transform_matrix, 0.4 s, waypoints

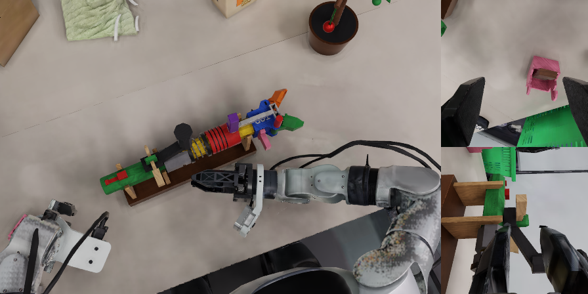R 263 36 126, 38 93 3, 0 -3 100, 24. L 250 277 133, 25 7 -97, -74 66 -15, 66. Camera 66 65 940, 28 -10 -96, -33 -94 0
right matrix: -0.927 0.000 0.376 0.263 0.376 -0.031 0.926 0.036 0.012 1.000 0.028 0.126; gripper: 0.024
left matrix: -0.628 -0.736 0.252 0.250 -0.747 0.661 0.066 0.277 -0.215 -0.147 -0.965 0.133; gripper: 0.066

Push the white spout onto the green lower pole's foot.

right matrix: -0.926 -0.001 0.376 0.263 0.376 -0.031 0.926 0.036 0.011 1.000 0.029 0.126
left matrix: -0.924 -0.368 0.099 0.221 -0.357 0.927 0.112 0.345 -0.133 0.069 -0.989 0.101
